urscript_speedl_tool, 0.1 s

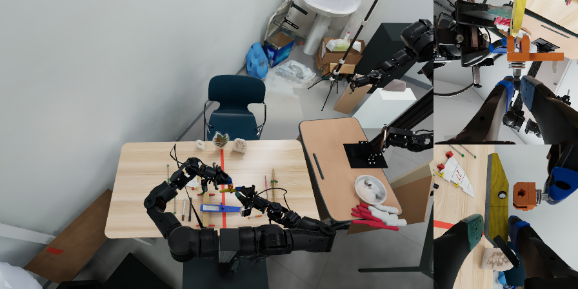R 101 1051 345, -80 25 54, 2 -89 45, 23. L 71 996 375, 86 49 -15, -8 41 91, 7. Camera 1329, 1 87 50, 100 -1 0

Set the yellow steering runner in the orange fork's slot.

speedl(in_tool([0.000, 0.000, 0.000, 0.00, 0.00, 0.00]), a=5) # right
rq_move(255) # right
speedl(in_tool([0.024, -0.005, 0.013, 0.05, 0.02, -0.07]), a=5) # left
rq_move(255) # left
